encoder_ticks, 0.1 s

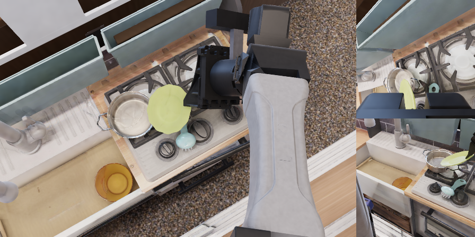R joints -38 96 74 -53 -37 -8, 302 -110 126, 52 36 -77, -27 -79 -55, 3. Camera 150 -1 767, 21 -12 -97, -50 -87 0
1619,3143,2884,1440,1624,1961,3

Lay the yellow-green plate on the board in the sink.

1679,3084,2836,1466,1607,1972,0
